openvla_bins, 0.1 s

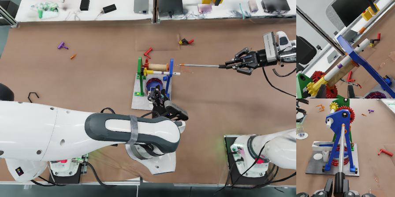R 386 -161 700, -82 11 56, 7 -96 27, 16. L 57 -40 677, 3 -80 60, 73 43 53, 31. Camera 930, -3 -33 -94

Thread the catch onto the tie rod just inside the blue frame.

128 128 128 128 128 128 1 128 128 128 128 128 128 90
